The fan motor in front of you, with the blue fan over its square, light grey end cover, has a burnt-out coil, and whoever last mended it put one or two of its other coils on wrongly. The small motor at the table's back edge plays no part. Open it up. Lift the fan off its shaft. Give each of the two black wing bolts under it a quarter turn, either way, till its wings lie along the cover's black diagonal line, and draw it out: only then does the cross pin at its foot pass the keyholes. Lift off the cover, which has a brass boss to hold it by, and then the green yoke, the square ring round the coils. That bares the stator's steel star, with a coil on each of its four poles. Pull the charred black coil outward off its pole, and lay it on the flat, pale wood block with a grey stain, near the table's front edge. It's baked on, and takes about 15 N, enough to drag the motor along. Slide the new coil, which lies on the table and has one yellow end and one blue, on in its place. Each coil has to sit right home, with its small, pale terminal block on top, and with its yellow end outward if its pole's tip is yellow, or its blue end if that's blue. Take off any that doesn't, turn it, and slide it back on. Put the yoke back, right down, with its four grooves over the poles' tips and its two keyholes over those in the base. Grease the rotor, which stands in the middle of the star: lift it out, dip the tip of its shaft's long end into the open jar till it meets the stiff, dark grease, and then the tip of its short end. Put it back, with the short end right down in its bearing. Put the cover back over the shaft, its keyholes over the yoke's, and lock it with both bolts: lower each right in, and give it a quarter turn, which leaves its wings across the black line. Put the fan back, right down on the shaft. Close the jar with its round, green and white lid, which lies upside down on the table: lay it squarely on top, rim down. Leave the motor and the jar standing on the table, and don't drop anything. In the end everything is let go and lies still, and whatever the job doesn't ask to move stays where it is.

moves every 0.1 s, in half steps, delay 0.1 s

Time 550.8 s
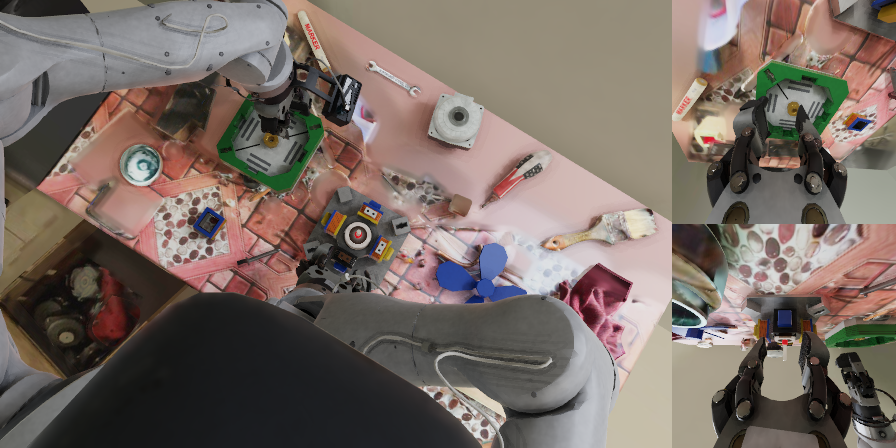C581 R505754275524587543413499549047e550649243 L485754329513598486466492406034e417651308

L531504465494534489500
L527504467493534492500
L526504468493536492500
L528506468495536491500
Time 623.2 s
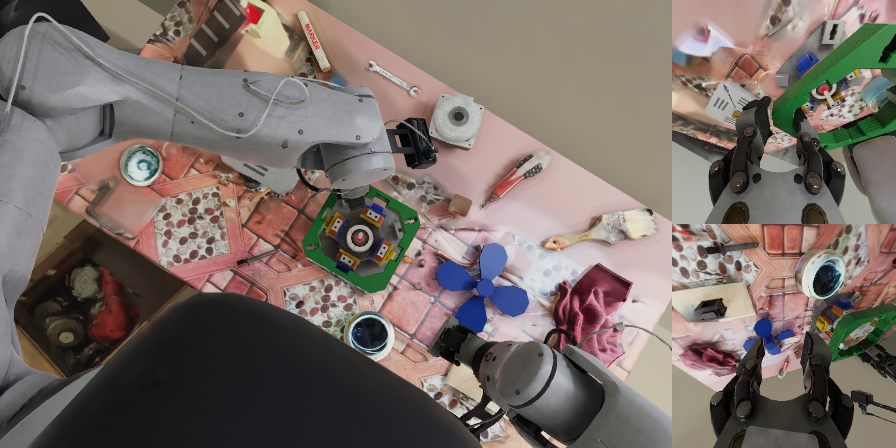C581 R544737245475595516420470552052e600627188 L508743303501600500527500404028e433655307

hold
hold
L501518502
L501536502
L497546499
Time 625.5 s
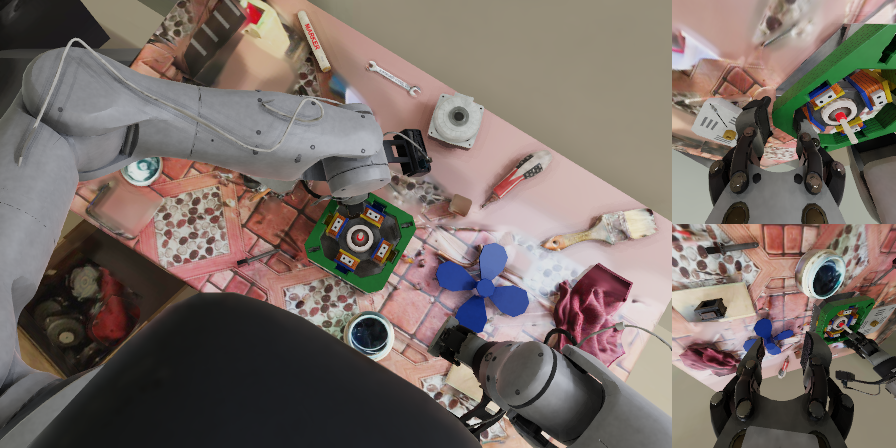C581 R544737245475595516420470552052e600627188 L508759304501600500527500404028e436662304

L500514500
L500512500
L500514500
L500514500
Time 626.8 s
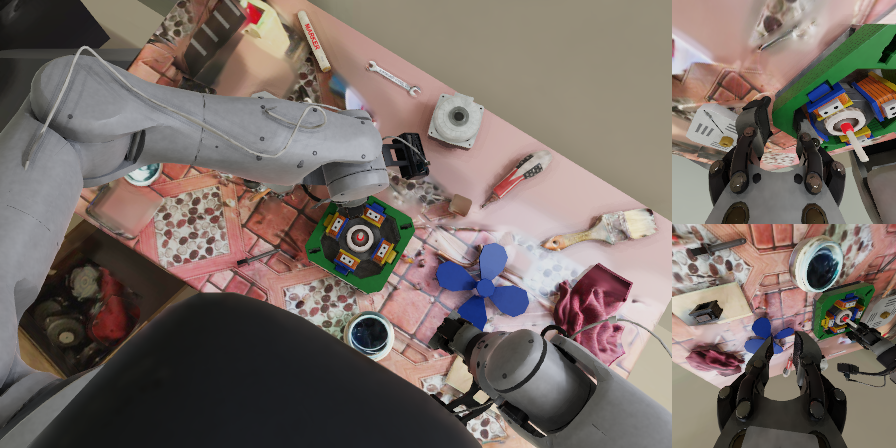C581 R541738250479597516428474565023e598631194 L509763304502600501527501404029e437663302

R448510556491532496500 L500500500500500500511
R446510555491532496500e464524588
R447510557491532496500e455512593 L497472499
R454510557492530493500 L497444499
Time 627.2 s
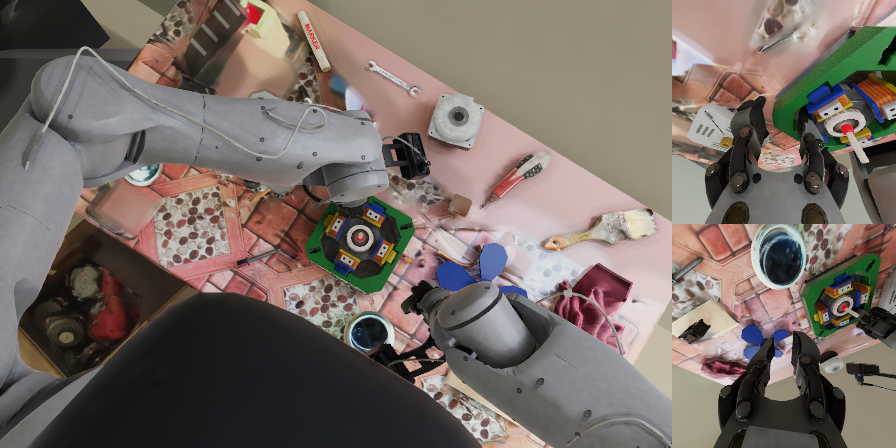C581 R532741261487598512447482583023e592638208 L508762303501600501527501404040e436662303

R456508554493528495500 L479446516
R457508546494524497500 L456462531
R465506540496520497500e456496556 L446474534
R466506534496520497500e456494554 L448478533
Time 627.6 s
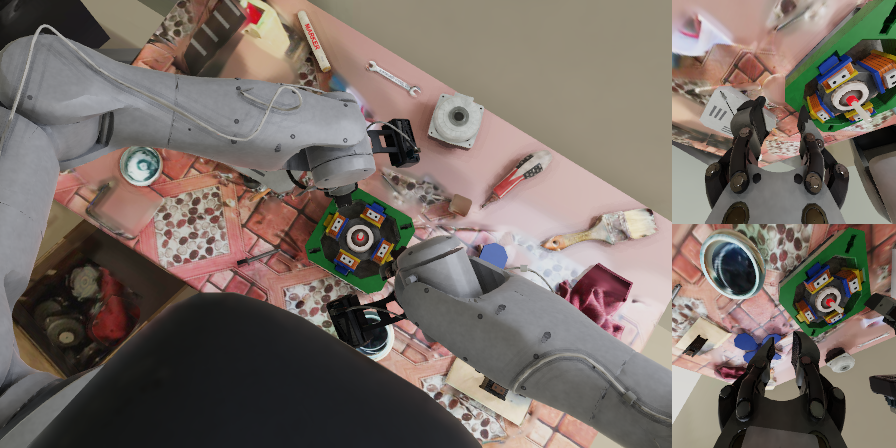C581 R524742270491599509465488593023e584641221 L501753308501600502527501404040e428658306

R475506537494520494500 L446482534
R471506539493520495500 L438484541
R477502524496512497500 L462490526
R477502524499512498500 L465490524
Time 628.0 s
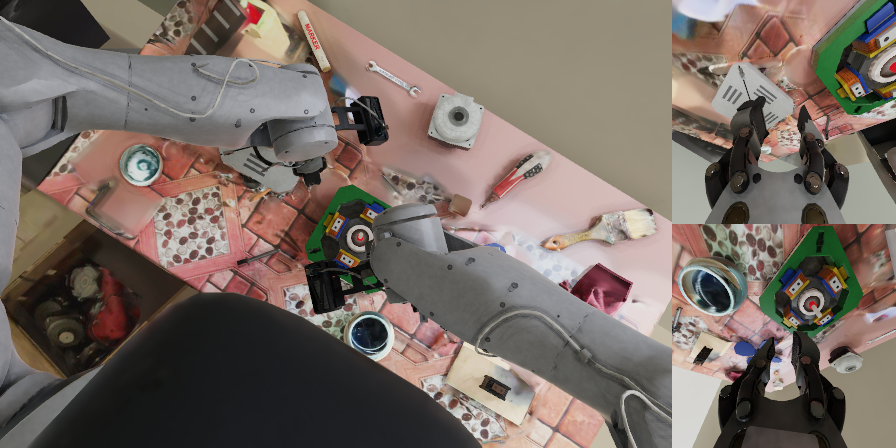C581 R520743277495600506478493597023e576641229 L491751315501600502527501404040e418654308

R477506524496516497500 L461488524
R475504525496514497500 L456488531
R478504521496512497500 L467488523e465496494
R483502519497510499500 L475490516e472498495
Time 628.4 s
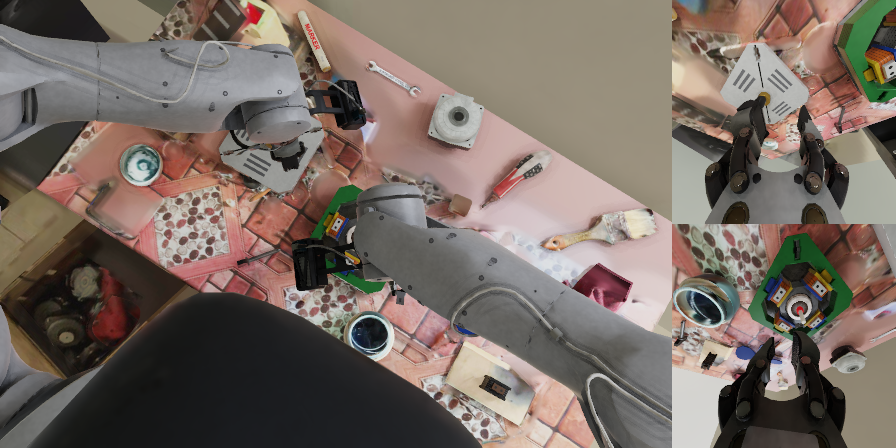C581 R517744281498600503489496599023e571643233 L484749320502600502527501404040e412652307

R484502516497508499500 L478494510
R485502515497508499500 L482496508
R484502513499508498500 L485496506
R488502511499506498500 L485496506
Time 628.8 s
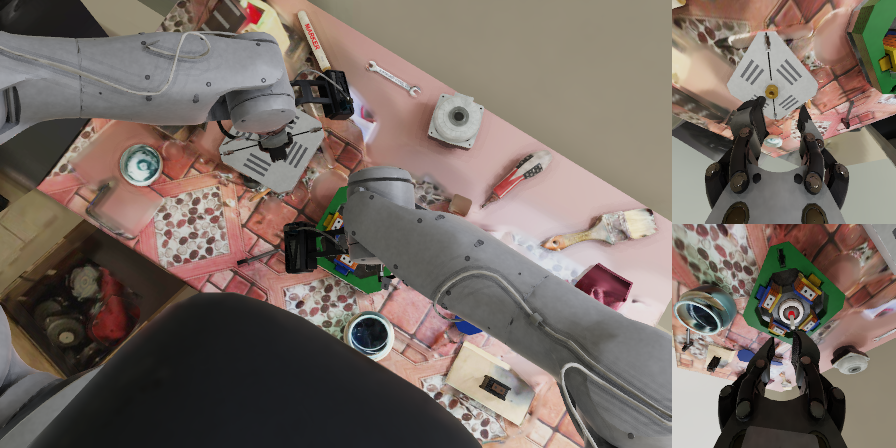C581 R515745284499600502495498600023e567644236 L480748322501600502527501404040e409651307

R487502509498504501500 L488496507
R488500511498506501500 L488496507
R489500508499506498500 L488494507
R491500505 L493494504
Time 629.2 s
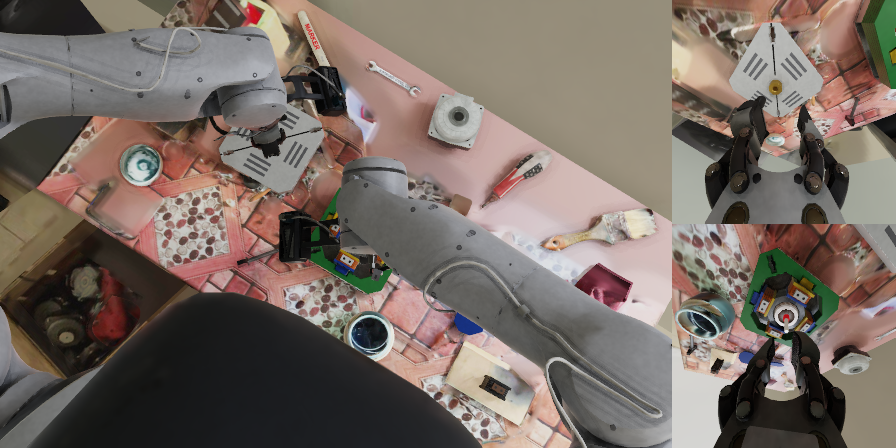C581 R514745286500600501500499600023e565645237 L477748324501600501527501404040e407650307

R492500502
R496500500
hold
hold
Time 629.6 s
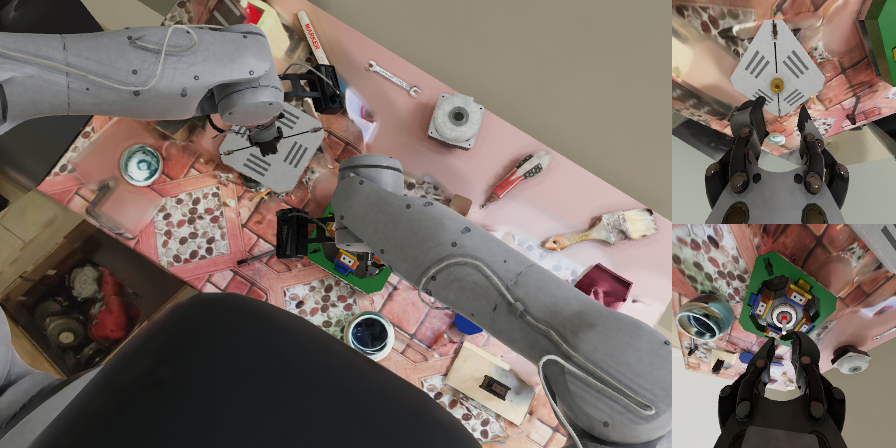C581 R513745286500600501500499600023e563645238 L477747324501600501527501404040e407650307

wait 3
R496516500
R496532500
R497536499
R501534497
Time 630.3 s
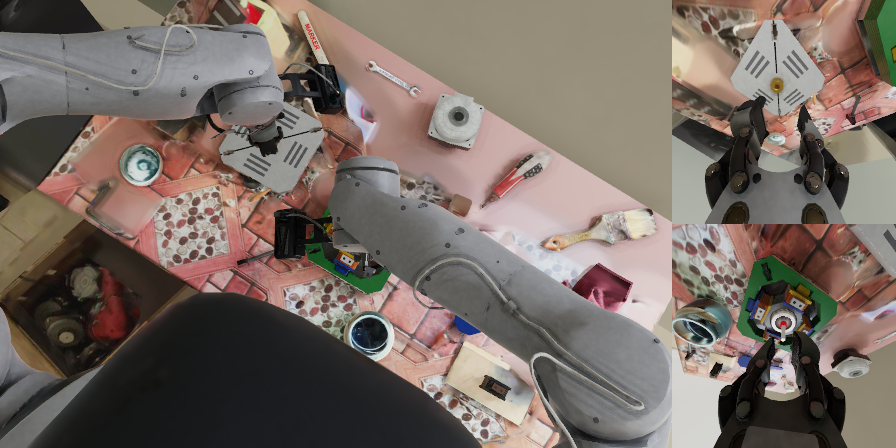C581 R512749286500600501500499600023e562647238 L477747324502600501527501404040e407650307

R502520499498502501478
R501508497498502501478
R502502499500500500489
R502502499500500500495
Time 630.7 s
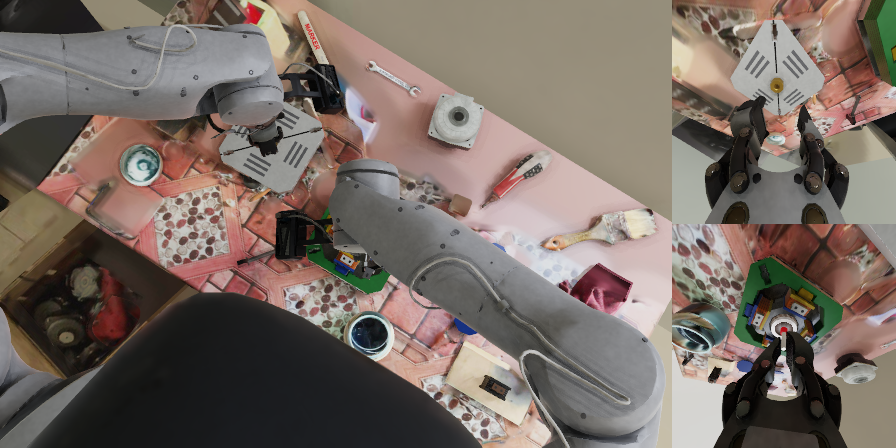C581 R512752286500600501501499600006e561649238 L477747324502600501527501404040e407650307

R500502500500500500495
R500502500500500500495
R502486499
R502472499
R501452502
R502440504
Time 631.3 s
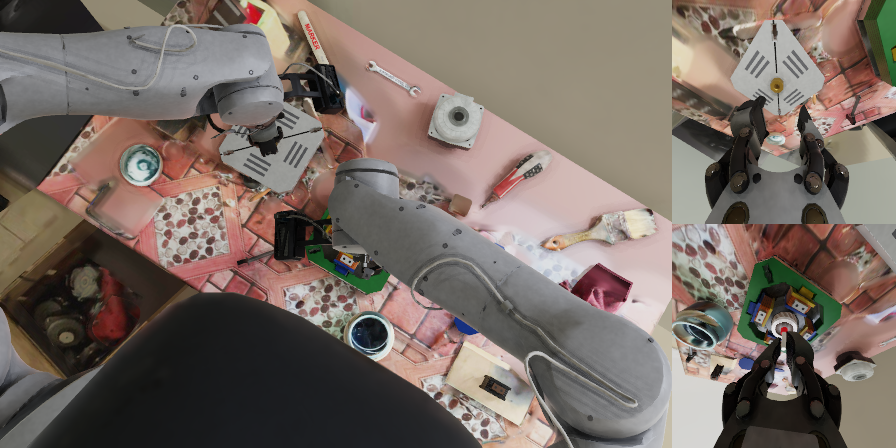C581 R512747285500600500501500600006e563647238 L477747324502600501527501404040e407650307

R503446505
R506454506e517486493
R505474504e511498494
R500490504
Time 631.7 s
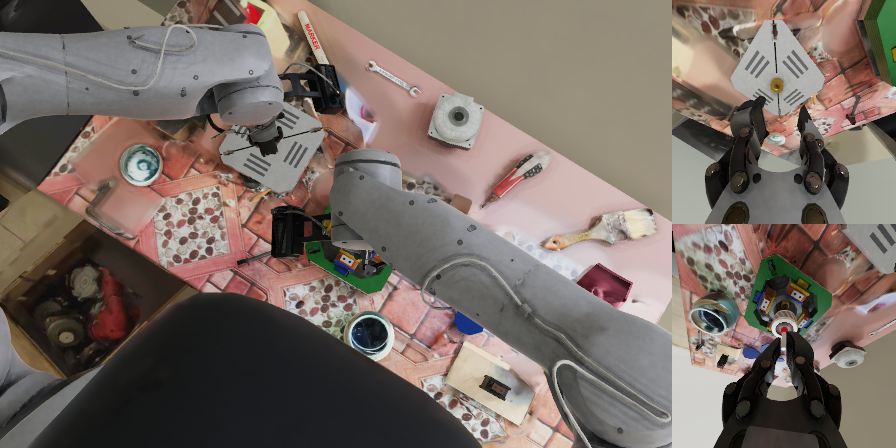C581 R512738286500600501500499600006e565643237 L477747324502600501527501404040e407650307

hold
hold
hold
L506496494498506488521
L514492488496510477522
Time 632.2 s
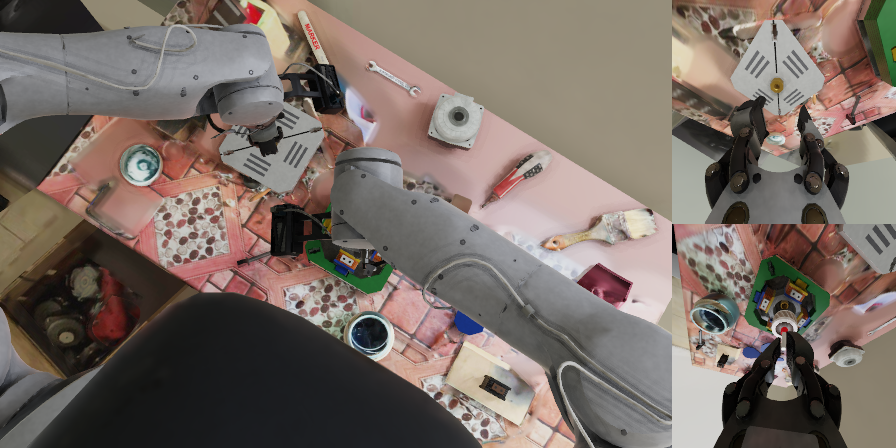C581 R512738286500600501500499600006e565643237 L478746323506600501525500403048e404649306

L511490483495512471513
L514488476493514467500
R502498499506500511495 L513488477493514467500
R506496499513500520495 L513488477493514467500
